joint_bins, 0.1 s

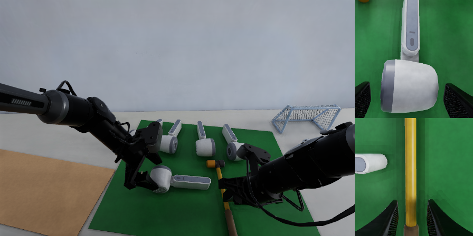R joints 19 98 -32 78 17 -54, 263 -139 37, 26 38 -89, 2 -92 -39, 27. L joints -10 109 -63 -46 50 106, 314 65 63, -2 -56 -83, -100 3 0, 75. Camera 11 5 470, 81 1 -59, 2 -100 2

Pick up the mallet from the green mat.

129 130 128 136 127 120 66 127 130 128 127 126 129 188
